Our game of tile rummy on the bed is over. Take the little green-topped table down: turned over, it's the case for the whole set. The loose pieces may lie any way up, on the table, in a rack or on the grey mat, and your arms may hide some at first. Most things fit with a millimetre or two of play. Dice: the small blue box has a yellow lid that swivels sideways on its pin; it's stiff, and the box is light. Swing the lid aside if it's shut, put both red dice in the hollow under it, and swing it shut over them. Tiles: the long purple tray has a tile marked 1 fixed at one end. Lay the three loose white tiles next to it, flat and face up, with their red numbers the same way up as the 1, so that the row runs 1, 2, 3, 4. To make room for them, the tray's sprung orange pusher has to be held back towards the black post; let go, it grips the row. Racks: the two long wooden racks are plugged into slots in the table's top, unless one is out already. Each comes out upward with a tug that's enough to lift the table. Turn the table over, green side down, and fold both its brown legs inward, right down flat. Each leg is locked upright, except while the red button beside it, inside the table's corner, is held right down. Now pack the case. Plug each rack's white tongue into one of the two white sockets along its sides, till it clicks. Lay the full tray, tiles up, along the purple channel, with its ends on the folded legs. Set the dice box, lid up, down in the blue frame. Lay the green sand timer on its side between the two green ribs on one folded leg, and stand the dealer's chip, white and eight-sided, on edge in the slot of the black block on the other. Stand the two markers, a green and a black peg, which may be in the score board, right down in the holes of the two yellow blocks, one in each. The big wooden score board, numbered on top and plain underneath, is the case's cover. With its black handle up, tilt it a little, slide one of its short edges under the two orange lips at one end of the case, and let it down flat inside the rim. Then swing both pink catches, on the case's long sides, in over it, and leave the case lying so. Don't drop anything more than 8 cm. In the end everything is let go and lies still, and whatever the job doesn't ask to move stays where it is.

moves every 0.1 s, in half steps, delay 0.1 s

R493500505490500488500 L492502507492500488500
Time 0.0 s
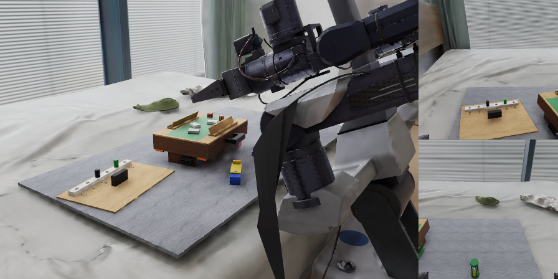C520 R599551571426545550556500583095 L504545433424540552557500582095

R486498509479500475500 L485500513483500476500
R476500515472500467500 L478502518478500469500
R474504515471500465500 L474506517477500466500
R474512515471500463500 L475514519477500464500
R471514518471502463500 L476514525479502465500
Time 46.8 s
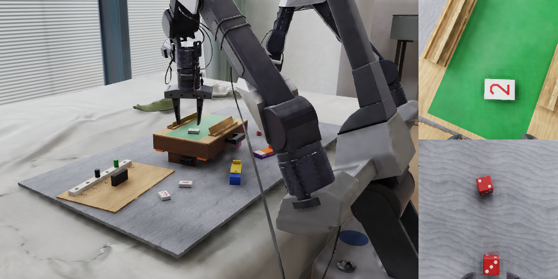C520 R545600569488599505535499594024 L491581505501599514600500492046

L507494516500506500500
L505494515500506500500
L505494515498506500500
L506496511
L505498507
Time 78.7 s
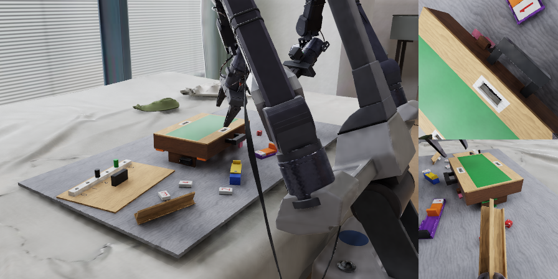C520 R567573590441567456440500580003 L513579515469590530516536408090

L543504499486526526500
L545504500486526526500
L543506499486528526500
L542508497486528526500
L539512498488526526500
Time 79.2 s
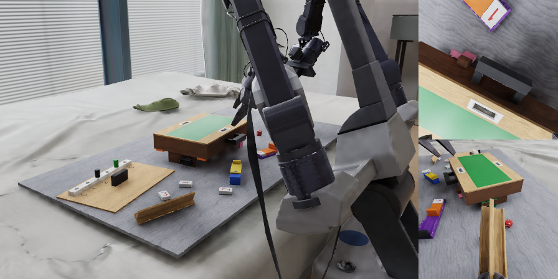C520 R567573590441567456440500580003 L521579514454584528487525404090

L540516496486528526500
L536524495486528526500
L529530496486526526500
L519524496491514514500
L513524497494510509500
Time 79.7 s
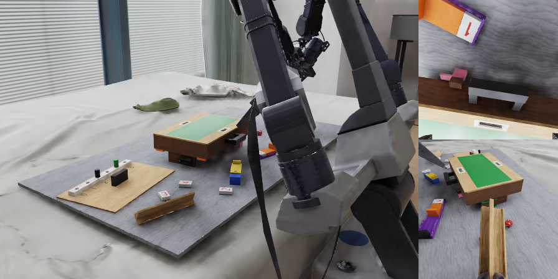C520 R567573590441567456440500580003 L527582514442576531463509408090

L506522499496510509500
L505522497496508509500
L505522495496506507500
L505520497496506507500
L503520497494506507500
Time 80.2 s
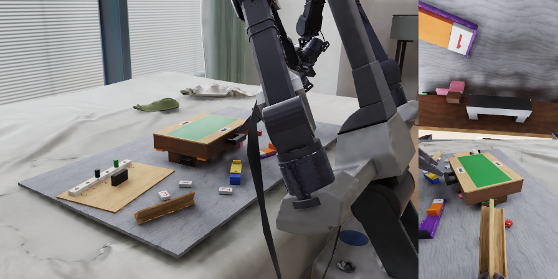C520 R567573590441567456440500580003 L528586514439572533456504410090

L501520496494506507500
L501516496497504505500
L501510496
L500506498
hold
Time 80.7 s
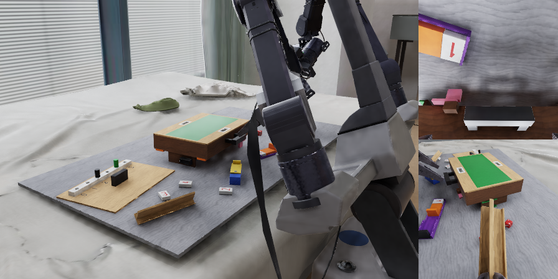C520 R567573590441567456440500580003 L528589514437570533453500412090

hold
hold
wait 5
L491512502500502500500
L482522506500504500500
L474532507500504498500
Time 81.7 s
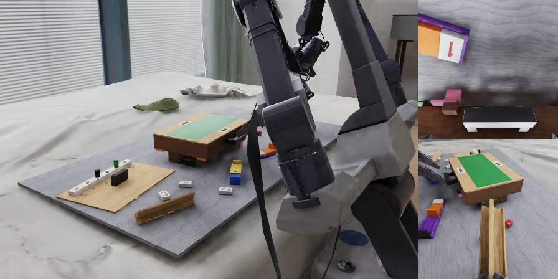C520 R567573590441567456440500580003 L527590515437570534452500412090

L474534507
L476530505
L482526508
L490516506498502500460
L497506503500502500460
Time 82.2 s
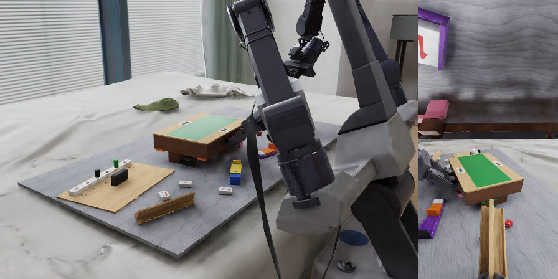C520 R567573590441567456440500580003 L522597516438570535451499413084

L502500502502500500460
L500498502502500500460
L500498502500500500460
L501496504500500498460
L502476502
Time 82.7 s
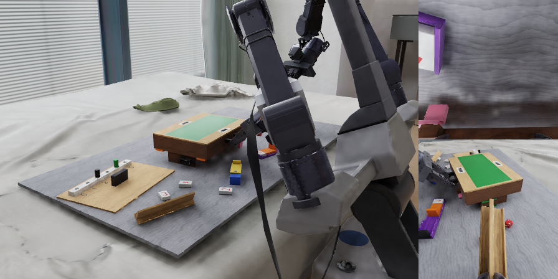C520 R567573590441567456440500580003 L522598516438571535450499413064

L500456500
L498434502
L495418505
L489398512510498500490
L485388513510498500490
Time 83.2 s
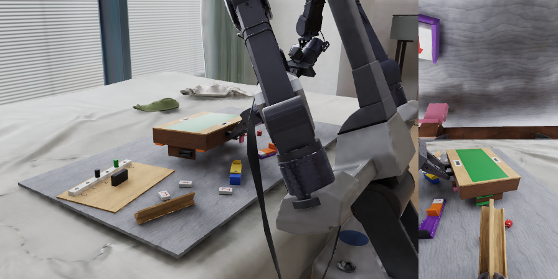C520 R567573590441567456440500580003 L522590514440573533447495415064

L483384511510498500490
L482384508510500500490
L482384506509500498490
L482384506509500498490
L482384508509502498490
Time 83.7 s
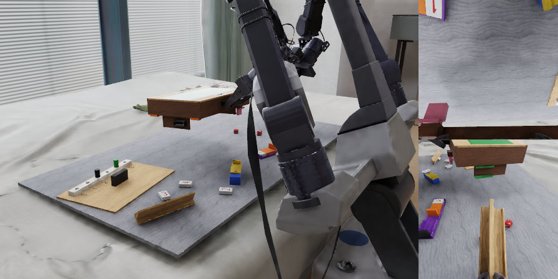C520 R567573590441567456440500580003 L519568513442574534445495417064

L483386504509504498490
L483388502509504496490
L483388502509502496490
L487422505518486492490
L492458507530472486490
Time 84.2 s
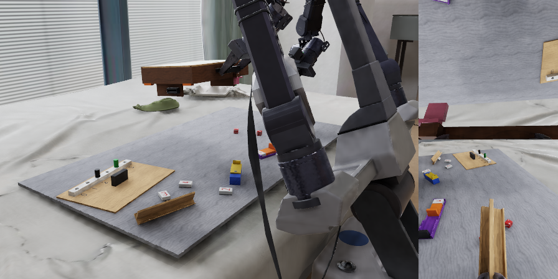C520 R567573590441567456440500580003 L515547513446576536443498418064

L497482503538454477490
L498486502547440471490
L495482503550436470490
L497484503550436470490
L497484503549436472490
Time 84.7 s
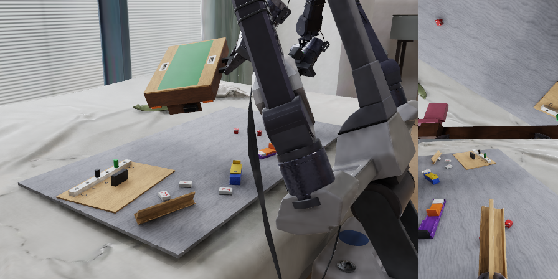C520 R567573590441567456440500580003 L515545513446576537491539408064

L497486503549438472490
L495486503549438472490
L495486503550438470490
L496484501548438469490
L496484501548436469490
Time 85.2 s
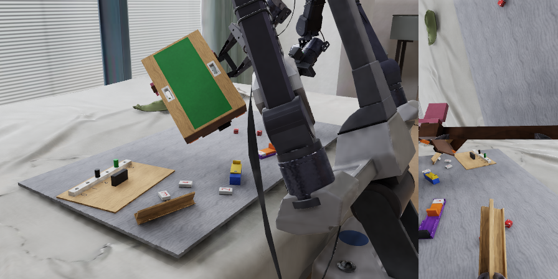C520 R567573590441567456440500580003 L515545513446575538553565445064

L496484501547438471490
L495488503547438471490
L496488501548438469490
L496488501548438469490
L496488501548438469490
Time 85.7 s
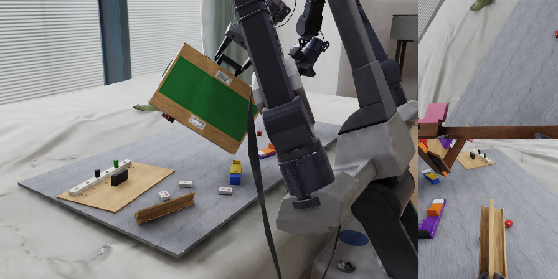C520 R567573590441567456440500580003 L515545513446576537584553514064

L496488501547438471490
L496488501550438470490
L496488501550436470490
L496486499540450476490
L496486501528464484490
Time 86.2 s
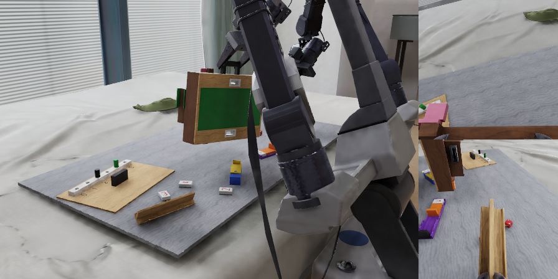C520 R567573590441567456440500580003 L515545513446575537567512573064

L489494506523482499490
L481502512519494514490
L477508509520496521490
L478510507518496520490
L485498503516496510490
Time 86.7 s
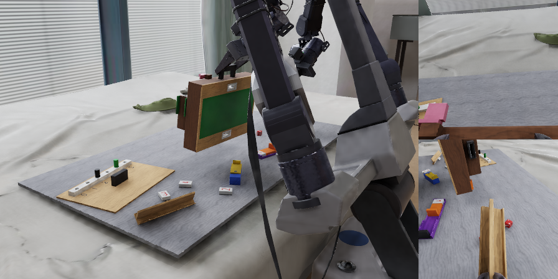C520 R567573590441567456440500580003 L513548515438565543560504580064

L485496503514496509490
L484496507514498511490
L484500507516494512490
L491500504511496506490
L493500505509498506490
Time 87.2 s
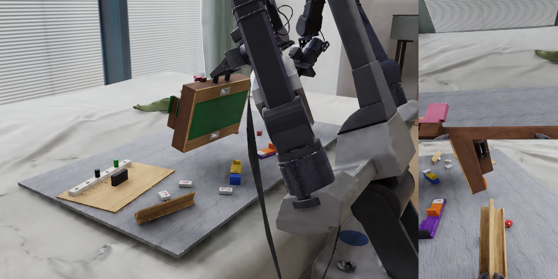C520 R567573590441567456440500580003 L510551516432555548559503581064

L490496508510498508490
L488498508514496509490
L490502508512498509490
L495500505509498504490
L499496504506498499490
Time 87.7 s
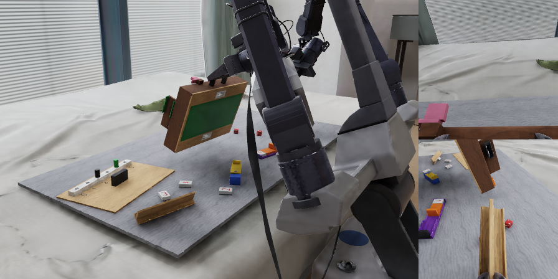C520 R567573590441567456440500580003 L508552517427547550558504581064

L499488506507500497490
L499484506507500497490
L497484503506498499490
L497482503506498499490
L497482505507498497490
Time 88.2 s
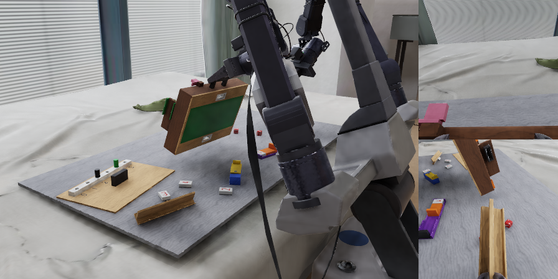C520 R567573590441567456440500580003 L508554517428547551559504581064

L497484505506498499490
L497482505508498500490
L497482505509498498490
L499486504507498497490
L499486504
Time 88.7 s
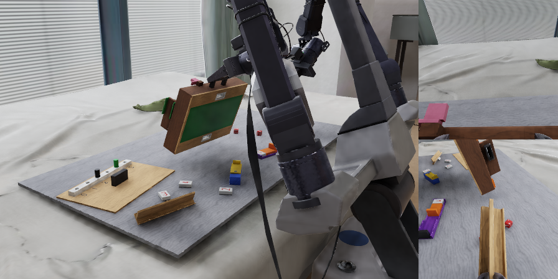C520 R567573590441567456440500580003 L508553517428547551559504581064

L497484505506498499490
L497484505506498499490
L478494524507498497490
L458506542507498497490
L446514550506496499490
L444516549506496501490
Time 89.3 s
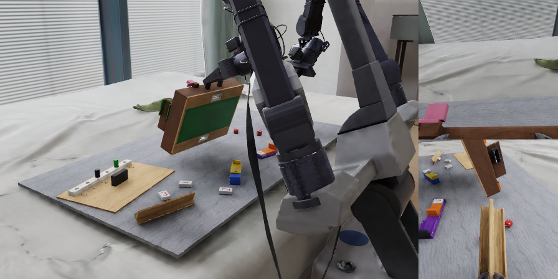C520 R567573590441567456440500580003 L504556522428547551560503580064

L446518550506498501490
L446516552506498499490
L469516530
L490516510504496499490
L525518487499498494490
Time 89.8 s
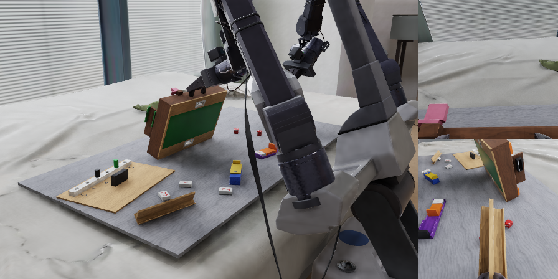C520 R567573590441567456440500580003 L494562531428547551558501581064

L547522473494500489490
L559526464491502486490
L559530462491502486490
L559536464491502486490
L557540465490502488490
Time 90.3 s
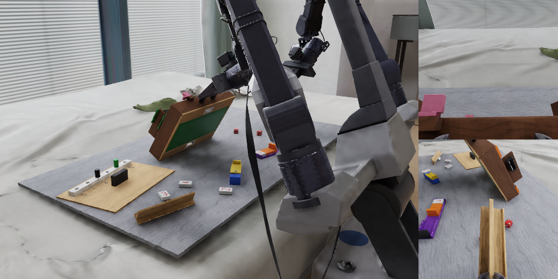C520 R567573590441567456440500580003 L503567524431554548557500582064

L554546467490502488490
L552550466491502486490
L550556468489504485490
L545558471491504486490
L542564474491502486490
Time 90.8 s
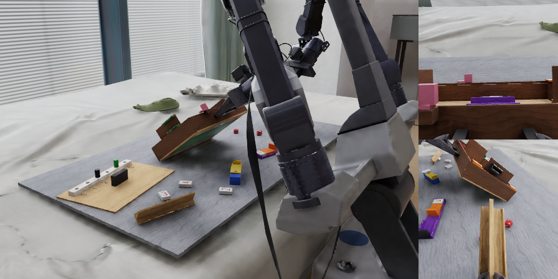C520 R567573590441567456440500580003 L514577516437564544557500582064

L540568476491502486490
L536572477489502485490
L533572481491502486490
L528572486493502486490
L525574487493502486490
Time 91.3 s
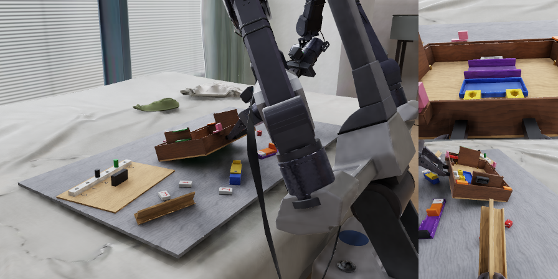C520 R567573590441567456440500580003 L522592510443573539557501582064

L519562490492500488490
L513548495494500490490
L511540496495502493490
L509544496495502493490
L507530497497502495490
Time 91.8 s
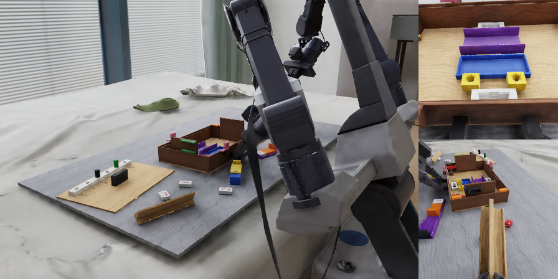C520 R567573590441567456440500580003 L525604508449578535557500582064

L504514499
L505514497498502498517
L505514497498502498517
L505512497497502497514
hold
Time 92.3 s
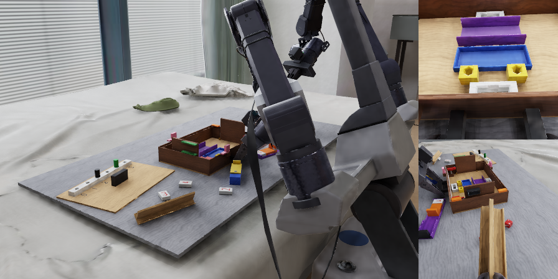C520 R567573590441567456440500580003 L526607508450579535558501582078

hold
L501498504
L501500504
L506482499
L511466494
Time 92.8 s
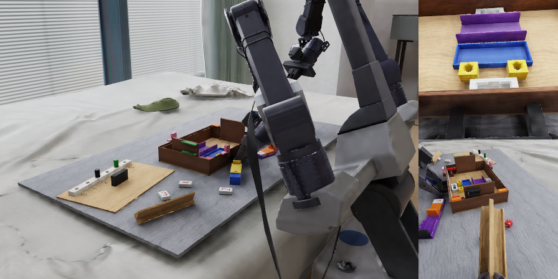C520 R567573590441567456440500580003 L526607507450580534558502581079

L515436495
L517420498
L516408499
L516406499
L511436505
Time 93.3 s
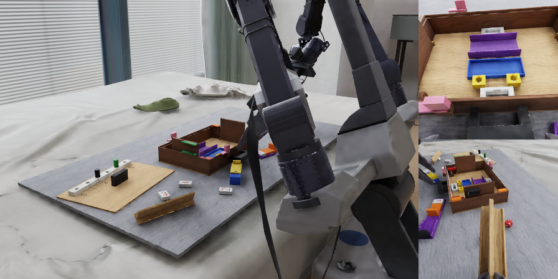C520 R567573590441567456440500580003 L529593504450580533558503581079

L505470507
L502494502
hold
hold
L488500473496510499516
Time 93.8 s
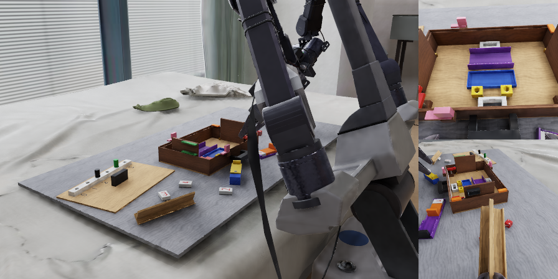C520 R567573590441567456440500580003 L530587505451580535558501581079

L475500445492520500516
L468498440491518502509
L467494444494518501500
L466496439492522500500
L467496444494516501500
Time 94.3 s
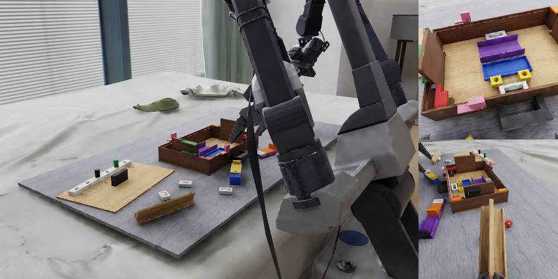C520 R567573590441567456440500580003 L525588494456582537572507569094

L469494446492518500500
L470496442489528502500
L467496444487528501500
L468496450487528501500
L469496465489528502500
